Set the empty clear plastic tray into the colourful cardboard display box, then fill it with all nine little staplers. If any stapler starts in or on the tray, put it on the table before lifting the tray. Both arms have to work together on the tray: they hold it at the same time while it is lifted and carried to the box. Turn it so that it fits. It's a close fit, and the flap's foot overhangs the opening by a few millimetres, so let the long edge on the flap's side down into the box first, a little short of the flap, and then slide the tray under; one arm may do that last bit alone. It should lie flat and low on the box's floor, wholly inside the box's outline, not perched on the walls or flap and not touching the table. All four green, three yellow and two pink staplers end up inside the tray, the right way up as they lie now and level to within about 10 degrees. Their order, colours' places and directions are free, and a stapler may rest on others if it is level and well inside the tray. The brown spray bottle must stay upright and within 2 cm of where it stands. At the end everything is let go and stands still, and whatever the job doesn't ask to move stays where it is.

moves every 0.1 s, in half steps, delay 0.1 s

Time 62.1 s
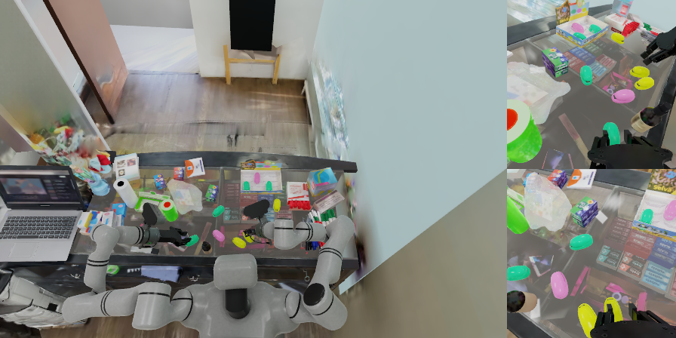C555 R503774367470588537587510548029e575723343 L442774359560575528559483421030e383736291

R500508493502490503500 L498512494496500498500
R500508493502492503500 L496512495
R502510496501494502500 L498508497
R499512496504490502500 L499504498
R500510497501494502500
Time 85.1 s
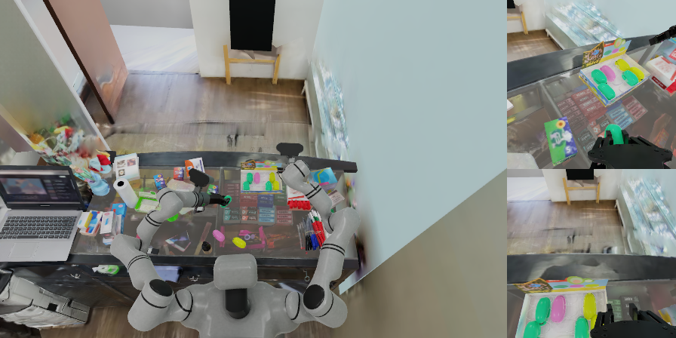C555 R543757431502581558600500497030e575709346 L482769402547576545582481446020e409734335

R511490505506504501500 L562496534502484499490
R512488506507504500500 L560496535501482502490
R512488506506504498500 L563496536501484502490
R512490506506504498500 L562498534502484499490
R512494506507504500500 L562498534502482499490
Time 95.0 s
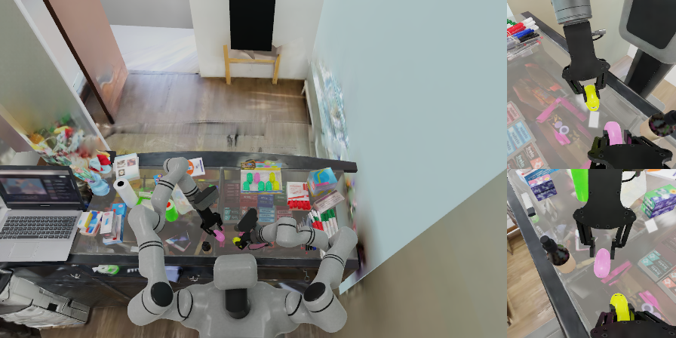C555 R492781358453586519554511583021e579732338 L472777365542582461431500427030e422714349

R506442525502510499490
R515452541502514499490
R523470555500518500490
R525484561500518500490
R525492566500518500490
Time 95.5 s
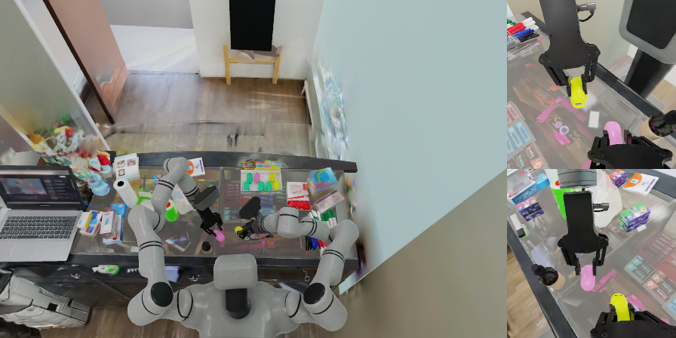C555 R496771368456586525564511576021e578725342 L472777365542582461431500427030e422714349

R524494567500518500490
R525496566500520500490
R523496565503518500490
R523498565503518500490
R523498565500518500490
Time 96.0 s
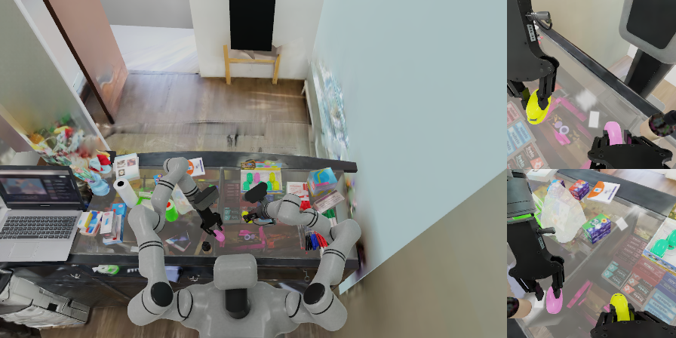C555 R502770385461586533576510564021e578723342 L472777365542582461431500427030e422714349

R525498566500518500490
R525496566500518500490
R524498564500518500490
R523496565501518502490
R523498565501518502490
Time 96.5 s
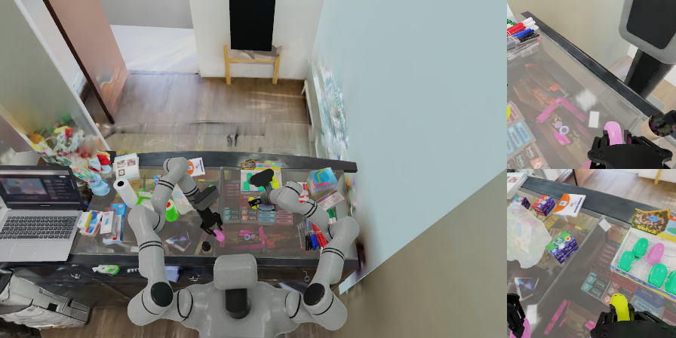C555 R508770401467586538585510551021e576721344 L472777365542582461431500427030e422714349

R521498564500518500490
R521498564500516500490
R521498564500516500490
R521500564500518500490
R519498563500518500490
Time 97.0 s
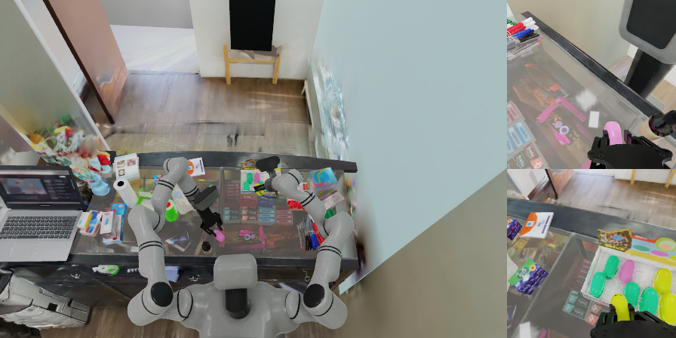C555 R514770418473586543592510537021e570717346 L472777365542582461431500427030e422714349

R520500562500518500490
R520500562500516500490
R519506560500516500490
R517508554501516502490
R508506531500510500490
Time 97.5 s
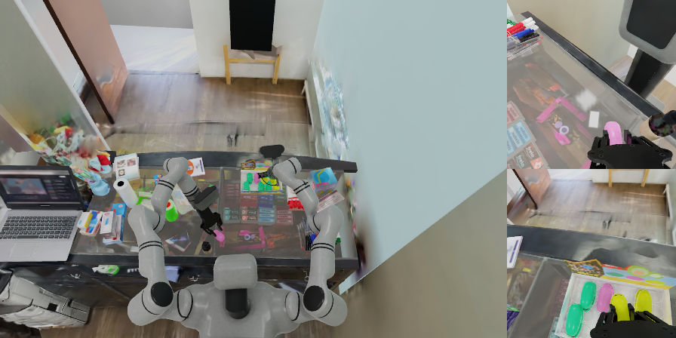C555 R520771434480586547597511522021e562713349 L472777365542582461431500427030e422714349

R505506516500512500490
R502508516500514500490
R505514514500516500490
R501514509500518500490
R500516503500516500490
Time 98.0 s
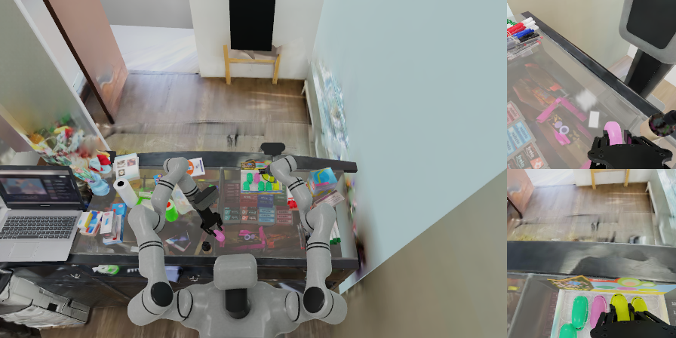C555 R522774438487586549599511508021e556712350 L472777365542582461431500427030e422714349

R498516501502514499490
R498518501502506499490
R500520500
R504518499
R502516499
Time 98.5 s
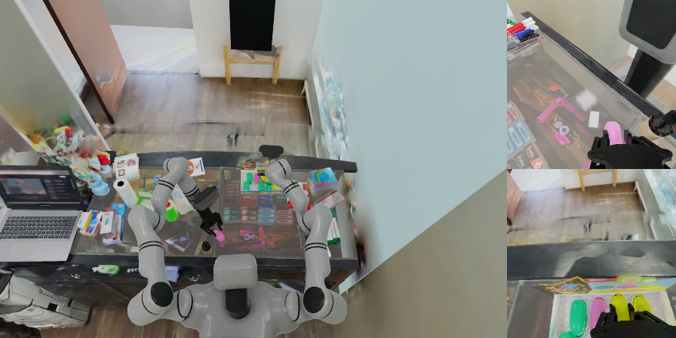C555 R521778438490586550599510502021e555714350 L472777365542582461431500427030e422714349

R500512500
R500512500
R503514500
R504512499
R504506499
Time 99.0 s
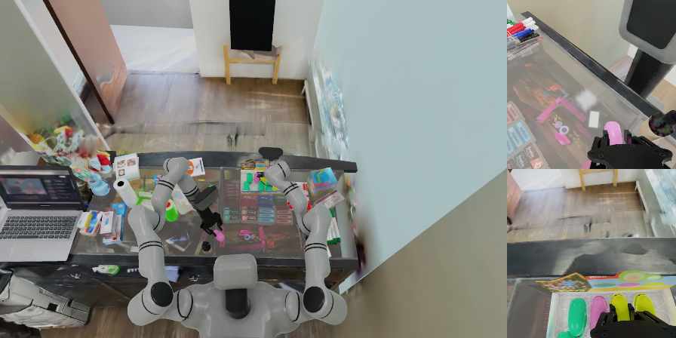C555 R521780438490586550599510503021e555715349 L472777365542582461431500427030e422714349

R503504500
hold
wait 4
R500498500500500500514 L499506498500504500512
R500496500500500500509 L500512497500508500512
R500488500500500500505 L500514497498506501508
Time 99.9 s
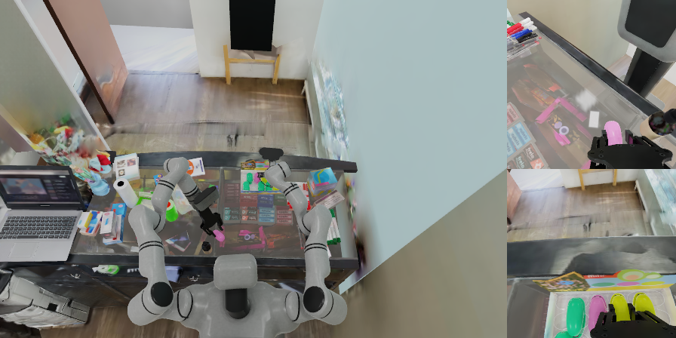C555 R521781438490586550599510502030e555715349 L471778365541582460429501429040e423714349

R500480500 L502512499498506501500
R498472501 L502512499
R496470501 L502510499
R496472501 L500508500
R498482501 L499506498
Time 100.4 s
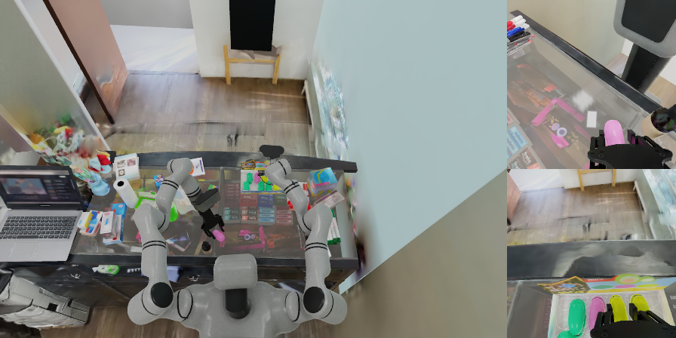C555 R522776438490586550599510502030e555713350 L472781364539582459427500431042e426715350

R498486501 L499506498
R497484500 L498506501
R497482500 L498506501
R498482501 L500506500
R498482501 L500506500
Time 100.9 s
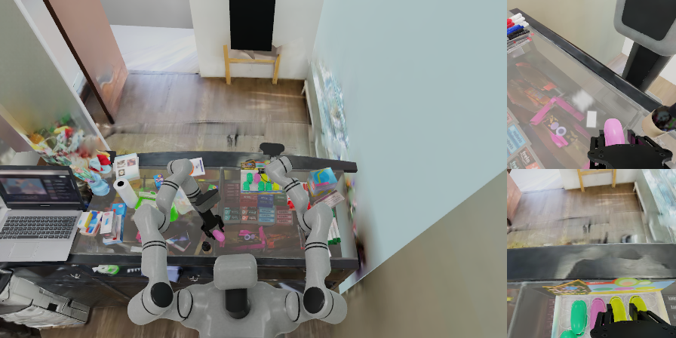C555 R522773438490586550599510502030e555711350 L472782364539582459427500431042e426715349

R497486500 L500504500
R497492500 Le493492500
R497496500 Le493492500
R497496500 L501496504
R497496500
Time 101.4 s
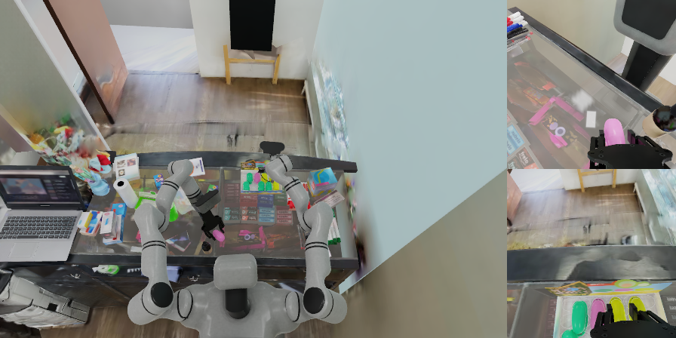C555 R522771438490586550599510502030e555710350 L472782364539582459427500431042e425715349

R497496500
hold
hold
hold
hold
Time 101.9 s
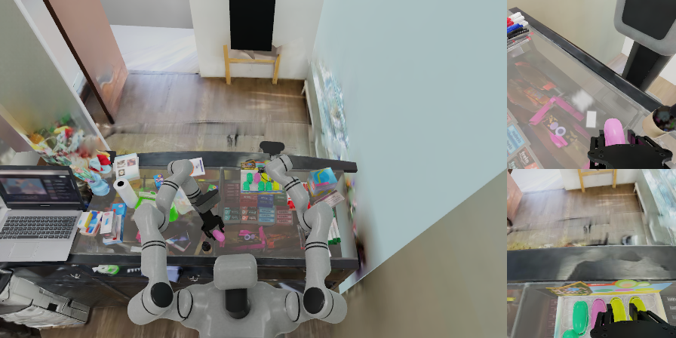C555 R521771438490586550599510502030e556710350 L471782364539582458427500431042e425714349

R521486495502502499500 L500500500500500500470
R542474487503502498500 L500500500500500500470
R561468488505504496500 L500480500500496500482
R563468489505506496500 L500460500500494500490
R560464498505504496500 L503454508502482499491
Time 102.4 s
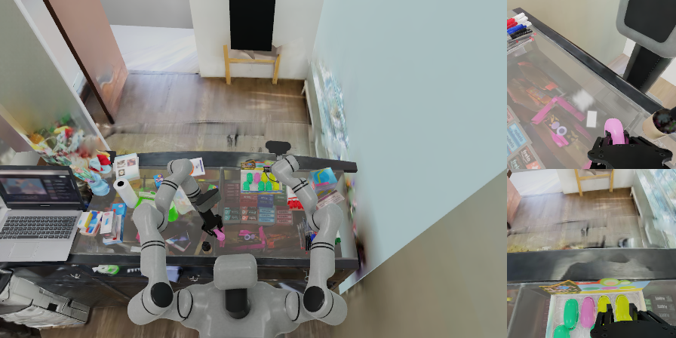C555 R530764435492584553600509501030e563709349 L472779364540582459429500429022e423714349

R559462509505504496500 L506458515500468500491
R548464522505504496500 L509470526502464499490
R540466531505504496500 L516478533502464499490
R523474528503504498500 L521486536502464499490
R511482522506504498500 L524490540502464499490
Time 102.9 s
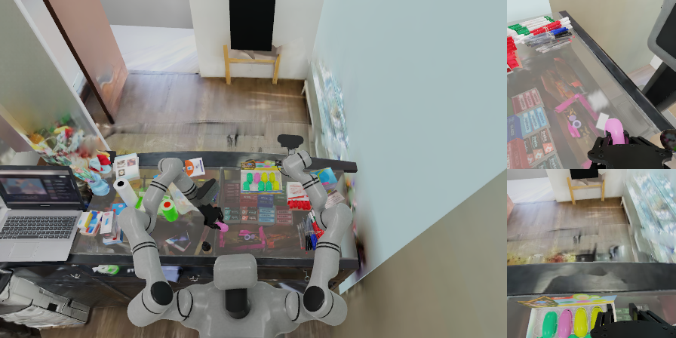C555 R541756440497583556600506498030e567706348 L477771371551582475457499410022e414713346

R507490517506504498500 L524496540502464499490
R509494513505502496500 L524498540502464499490
R509494513504502495500 L522502541503466500490
R508494514505504496500 L522502541501464502490
R505496514505504496500 L524502540500464500490
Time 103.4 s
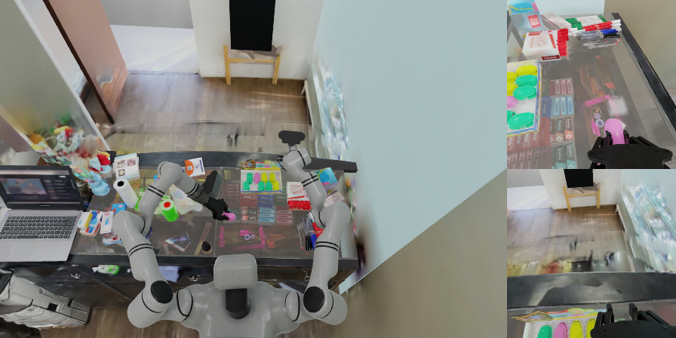C555 R543753444500580560600504495030e566704349 L483770382556582494491499400022e410715344

R507498513 L524502540502466499490
R507500513505502496500 L524502540503466500490
R508500514505504496500 L525502538503466500490
R505510511504502495500 L527502540502466499490
R506514508505502496500 L525502538502464499490
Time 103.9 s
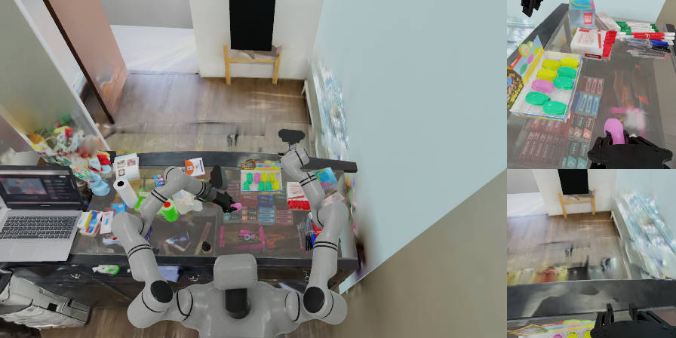C555 R545752447504577564600501492030e565704349 L489770393555582514525499403022e410716344

R502512503 L527500537503464500490
R504508499 L531498536503468500490
L531498539503468500490
R503504500 L531498539503466500490
R503504500 L531498536503468500490
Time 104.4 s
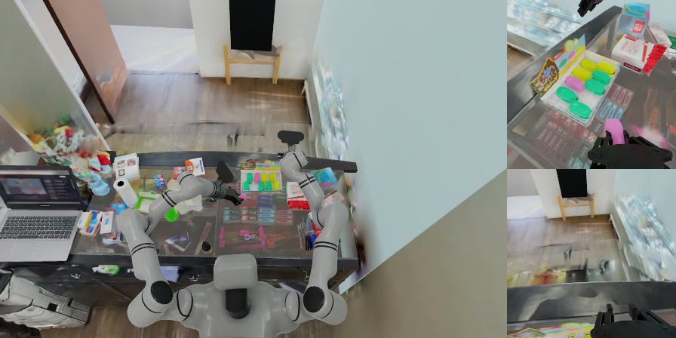C555 R545753448504576565600501492030e565706349 L495770404546582533558500419022e415715346

R503504500 L531498536503468500490
R502504499 L531498536500466500490
L533498538500466500490
L530502538501466502490
L529504536501466502490
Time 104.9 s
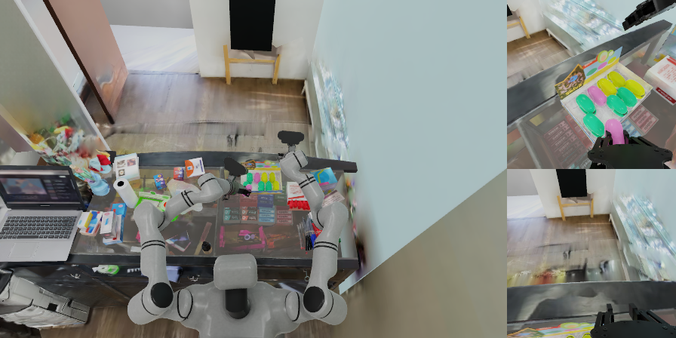C555 R545754448505576564600500492030e565706349 L502770415533582547582499443022e429712350

L530508535501468502490
L530510535501466502490
L523514525500464503490
L519516516500466503490
L513516508500466503490
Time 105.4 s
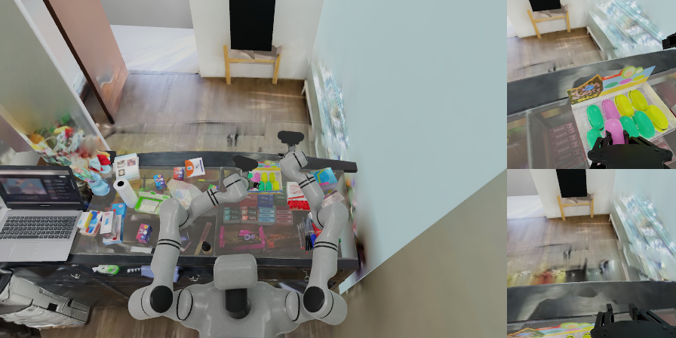C555 R545754448505576564600500492030e565706349 L507772423515582556597500474022e448710350

L508518504498466501490
L504518499498466501490e572504480
L502520496500466503490
L504522492500482503490
L505520494
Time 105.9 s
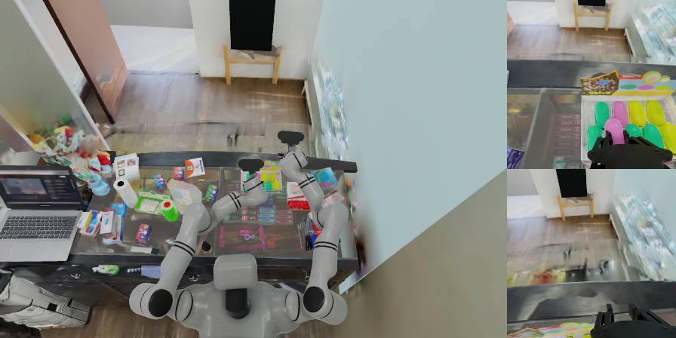C555 R545754448505576564600500492030e565706349 L509776424499582557600500502022e464710347

L498518501
L496518501
L497514500
L497514500
L497516500
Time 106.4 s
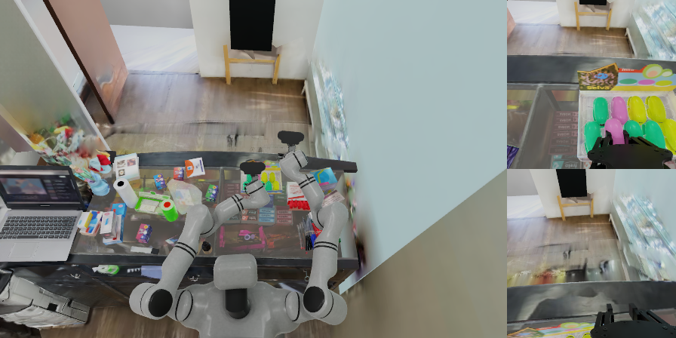C555 R545754448505576564600500492030e565706349 L509779424499582557600500502022e465712346

L497514500
L497508500
L496504501
L496502501
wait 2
L497500500500500500514
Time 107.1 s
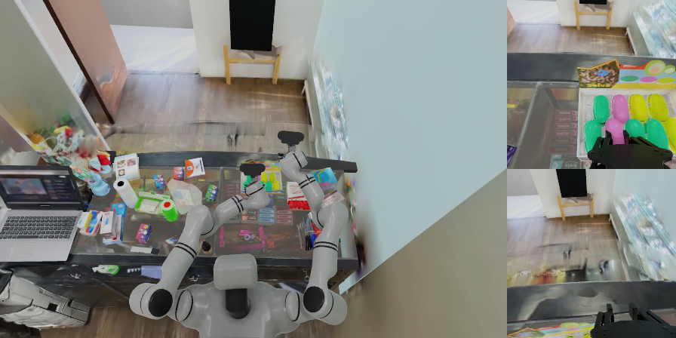C555 R545754448505576564600500492030e565706349 L508781424499582557600500502022e465712346

L500498500500500500510
L498472501500500500506
L500448500
L503432500
L503430500
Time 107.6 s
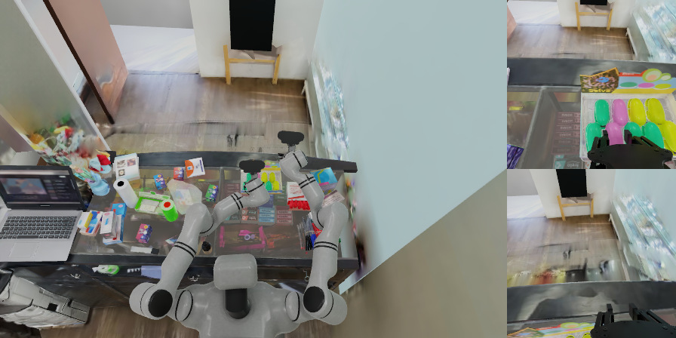C555 R545754448505576564600500492030e565706349 L508773424499582557600500502031e464708346

L500430490
L496434481
L494446465
L490456453
L489476458
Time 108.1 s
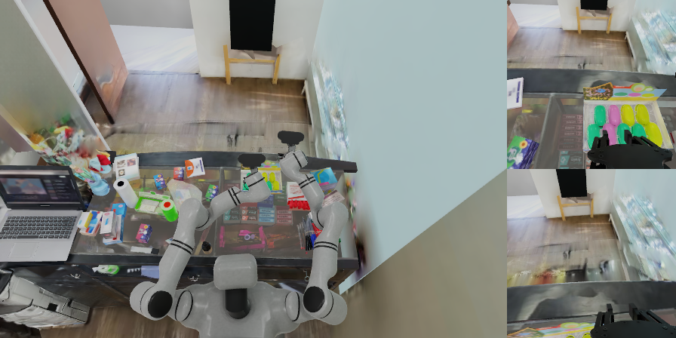C555 R545754448505576564600500492030e565706349 L507758417499582557600500502031e461702347

L491488474
L496496481
L497496482
L497496485
L497496485
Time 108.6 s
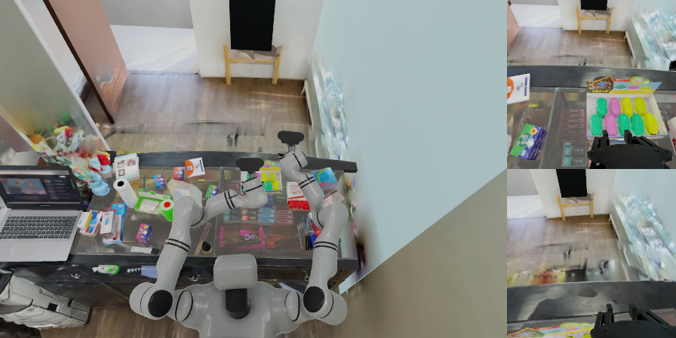C555 R545754448505576564600500492030e565706349 L505756412499582558600500502031e458701349

L497496485
L498498487
L498500494
hold
hold
